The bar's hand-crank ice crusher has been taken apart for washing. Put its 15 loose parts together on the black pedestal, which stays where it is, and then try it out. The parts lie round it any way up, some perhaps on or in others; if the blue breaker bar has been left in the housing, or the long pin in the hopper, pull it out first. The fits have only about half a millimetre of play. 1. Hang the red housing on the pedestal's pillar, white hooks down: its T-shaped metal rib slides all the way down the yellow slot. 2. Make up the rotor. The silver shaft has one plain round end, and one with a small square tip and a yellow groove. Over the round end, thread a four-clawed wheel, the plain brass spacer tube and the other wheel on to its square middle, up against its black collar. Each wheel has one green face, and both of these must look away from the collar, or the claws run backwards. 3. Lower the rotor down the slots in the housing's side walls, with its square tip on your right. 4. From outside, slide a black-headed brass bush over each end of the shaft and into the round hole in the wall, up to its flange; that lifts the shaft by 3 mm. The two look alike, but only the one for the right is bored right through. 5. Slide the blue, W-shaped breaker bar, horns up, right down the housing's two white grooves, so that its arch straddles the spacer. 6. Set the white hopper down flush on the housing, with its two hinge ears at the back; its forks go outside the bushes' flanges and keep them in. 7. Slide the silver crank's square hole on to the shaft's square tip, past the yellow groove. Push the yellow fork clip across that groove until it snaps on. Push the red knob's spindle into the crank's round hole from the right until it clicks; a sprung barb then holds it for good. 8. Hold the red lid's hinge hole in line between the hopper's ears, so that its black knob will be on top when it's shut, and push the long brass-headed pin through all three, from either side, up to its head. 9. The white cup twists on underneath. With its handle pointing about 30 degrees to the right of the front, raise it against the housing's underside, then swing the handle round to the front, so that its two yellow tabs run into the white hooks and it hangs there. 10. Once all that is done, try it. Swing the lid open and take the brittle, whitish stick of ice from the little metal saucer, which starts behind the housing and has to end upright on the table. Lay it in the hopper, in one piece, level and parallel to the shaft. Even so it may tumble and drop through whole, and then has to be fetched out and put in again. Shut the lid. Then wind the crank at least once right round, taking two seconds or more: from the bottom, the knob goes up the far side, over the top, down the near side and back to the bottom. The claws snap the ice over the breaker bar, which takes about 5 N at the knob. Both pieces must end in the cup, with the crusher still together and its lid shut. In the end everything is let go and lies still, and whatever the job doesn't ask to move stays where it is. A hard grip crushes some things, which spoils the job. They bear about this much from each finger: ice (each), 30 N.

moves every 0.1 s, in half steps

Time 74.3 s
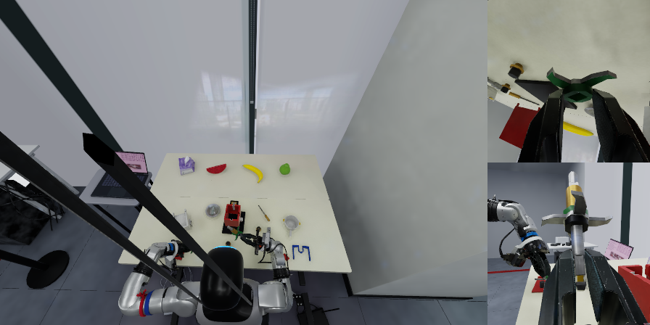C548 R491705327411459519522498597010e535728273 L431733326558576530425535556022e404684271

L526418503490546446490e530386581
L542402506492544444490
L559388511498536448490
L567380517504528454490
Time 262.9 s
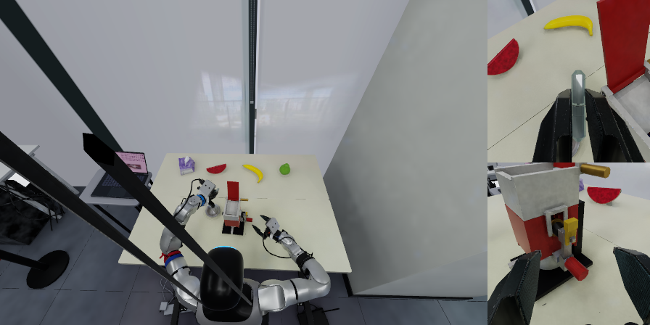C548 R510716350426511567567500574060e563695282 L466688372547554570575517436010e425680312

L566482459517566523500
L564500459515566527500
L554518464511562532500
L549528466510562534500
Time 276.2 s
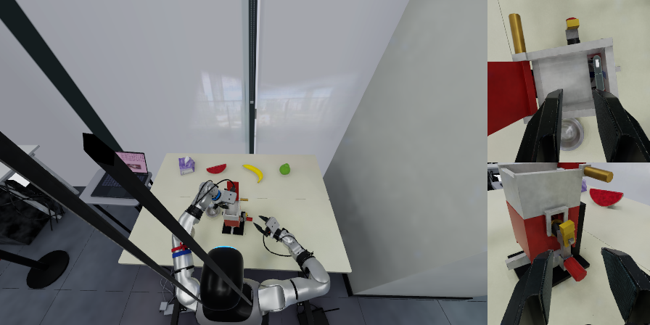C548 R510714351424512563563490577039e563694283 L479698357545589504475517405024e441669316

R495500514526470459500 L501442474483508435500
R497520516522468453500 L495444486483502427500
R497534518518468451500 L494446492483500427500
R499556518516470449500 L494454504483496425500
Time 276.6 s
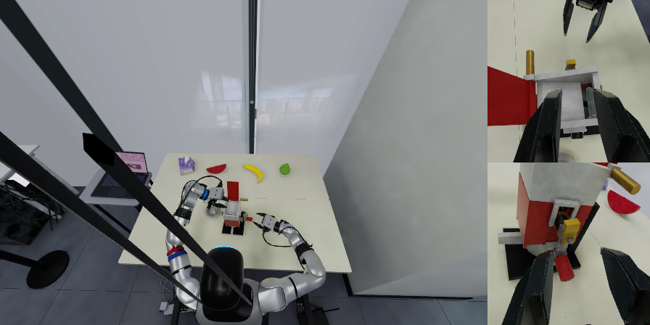C548 R508717353417526549539464585039e560695289 L478690355577564496482517403025e434673315

R501570516514470447500 L489456513485492425500
R504578510510474450500 L485464523485486427500
R504578508508478454500 L483466527485482429500
R506552504505486472500 L484474537483476429500
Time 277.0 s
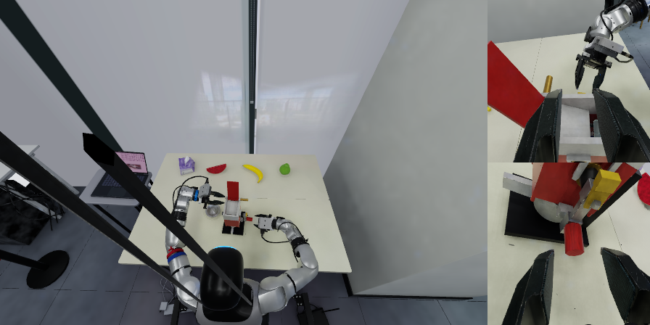C548 R508729355420546539514452586039e556697295 L475685359597526500497510401025e431681315

R504524502501494488500 L484478541483474429500
R502504502 L482482547483468431500
L482486551483466433500
R496498502 L486490551483466437500
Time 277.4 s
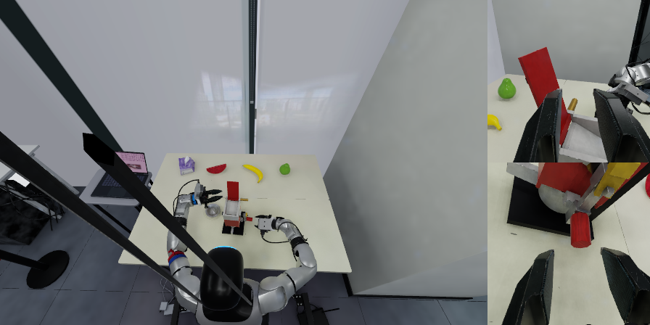C548 R508731355421549538511451587039e556698296 L473685368597488519519495402025e429691314

L488492553485464437500
L490494548486464445500
L490494542488468450500
L493492524493480470500
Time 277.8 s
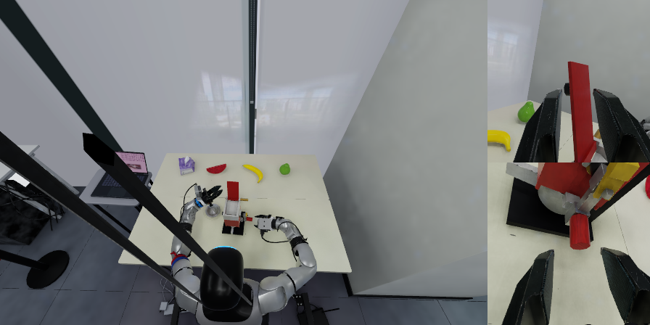C548 R508731355421548538511451586039e555698296 L471685376584463541535479409025e431699312

L496494510497492486500
L500496500
hold
hold
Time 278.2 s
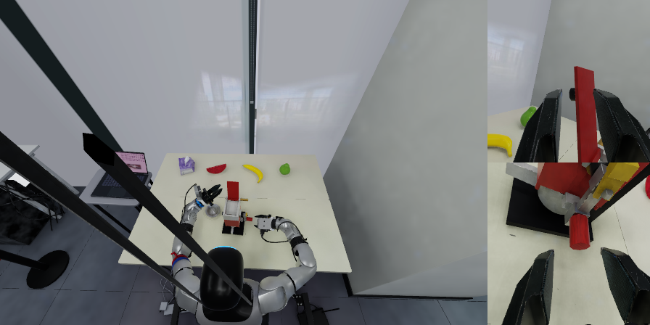C548 R508731355421548538511451586039e555698296 L471684377582461543536477410025e431700312

L514496503500500496505
L530494509500500496505
L539494512
L539494512
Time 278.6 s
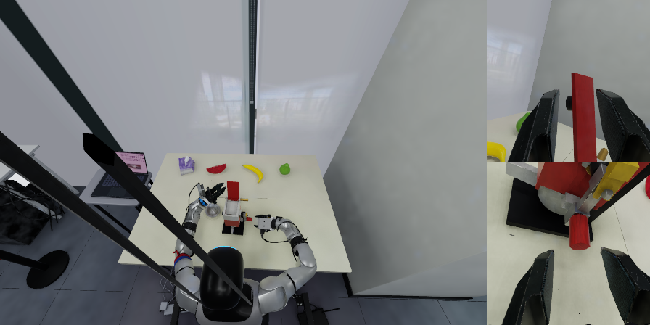C548 R508731355421548537511451586039e555698296 L476683378580458543535476410030e434700314

L535496512
L533492515
L529492515
L527494515
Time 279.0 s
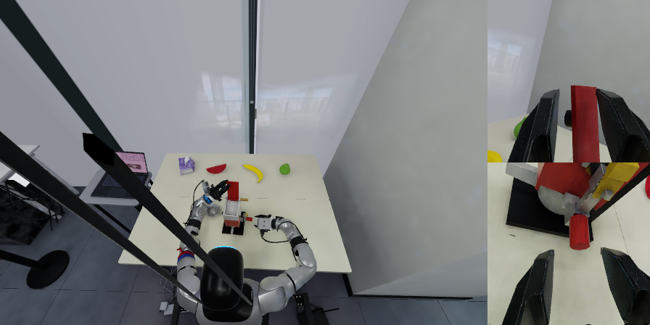C548 R508731355421548537511451586039e555698296 L481680381580458543536476410030e439698316

L518498509
L510502504
L503502484513492511500
L503500470525486521500
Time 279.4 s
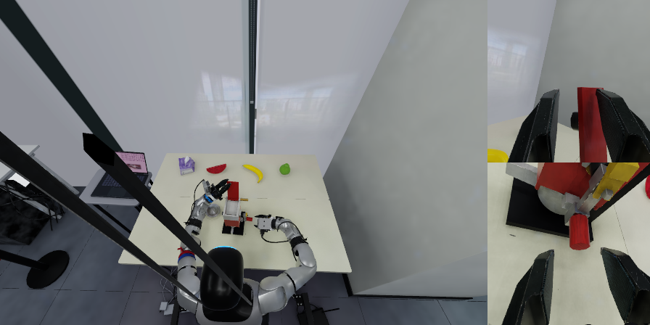C548 R508731355421548537511451586039e555698296 L481681381579460546541479411030e438698315

L508496450537480530500
L513494441544478536500
L511500431546474540500
L511506427548474542500
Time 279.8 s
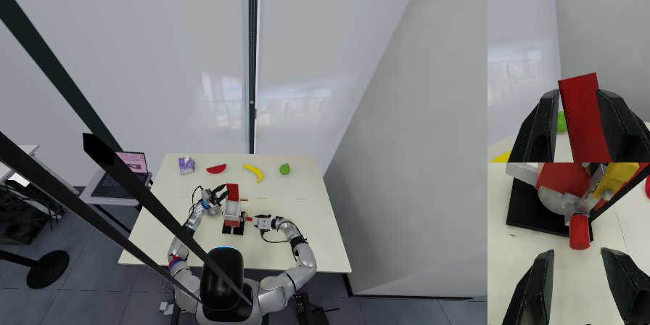C548 R508731355421548537511451586039e555698296 L480682373579467551557511418030e426702308

L507516426546476542496
L507520428544478540500
L503528432544478540500
L501534436544478542500
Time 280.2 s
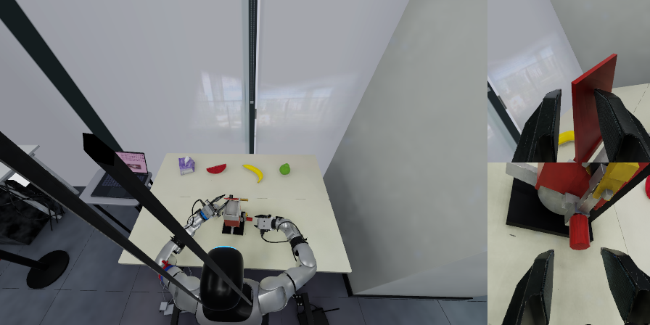C548 R508731355421548537511451586039e555698296 L479687362579474555560546435026e416701300

L499542440546478544500
L499546444546478546500
L500548450548480546500
L498548456550480548500e482502465
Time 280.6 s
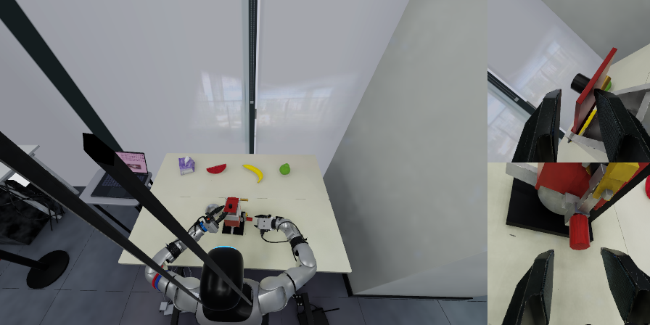C548 R508731355421548537511451586039e555698296 L478696353578481559550577460026e411699293

L498548466548482546500e489508470
L497540476548482544500
L495532486546484540500
L495536488542486538500
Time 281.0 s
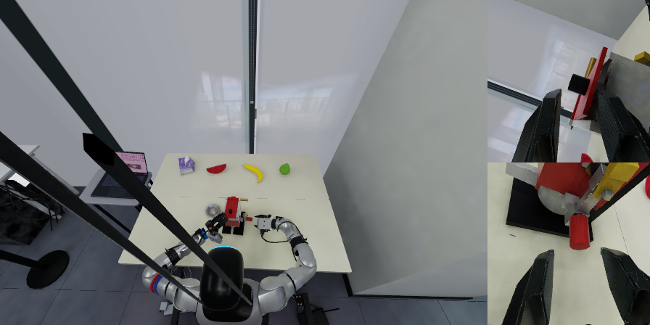C548 R508731355421548537511451586039e555698296 L477702350577484562530595487026e409700290

L496528494525490525500
L498516496513494513500
L498508498
L498508498
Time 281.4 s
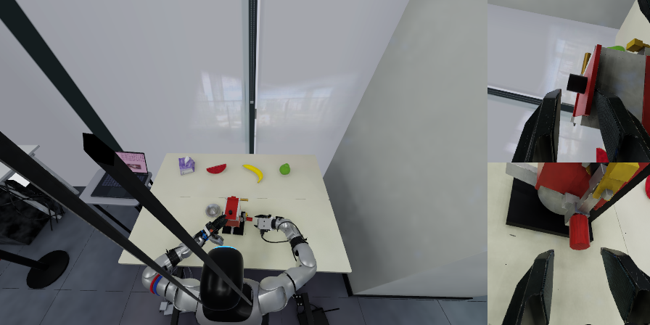C548 R508731355421548537511451586039e555698296 L477704349576485563522597497026e409700289

L496506498
L496506498
L498504498
hold
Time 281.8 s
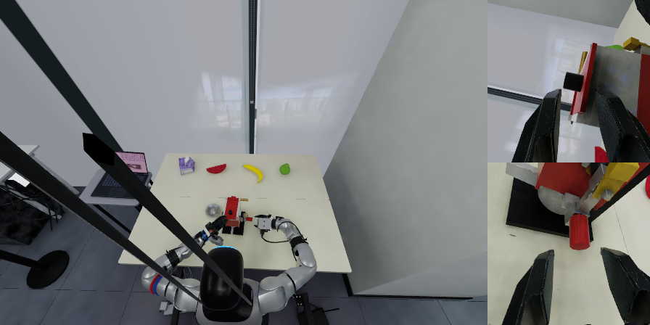C548 R508731355421548537511451587039e555698296 L476705349576485563522598496026e409700289

hold
hold
hold
L486502491
L473504479
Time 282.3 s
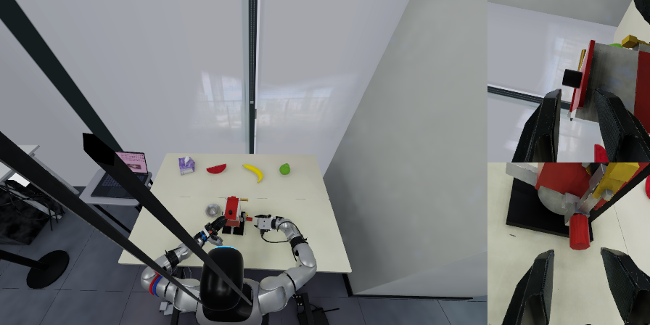C548 R508731355421548537511451587039e555698296 L475706348576486564521598496026e408699287

L463506468
L460502464
L457484482496484500479
L456466504492466502479
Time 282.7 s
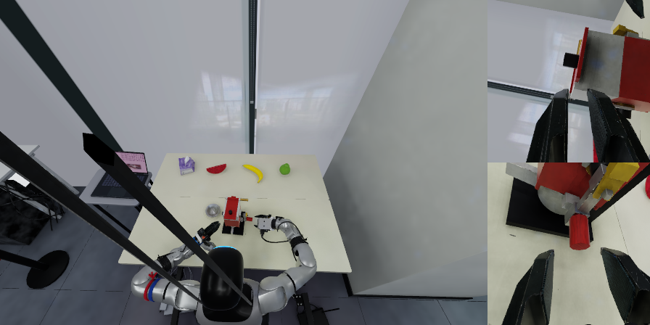C548 R508731355421548537511451587039e555698296 L467706343572488568519598496009e405692282

L459454528476448497491
L464456542462442494500
L482474547441450489500
L494488548431458483500
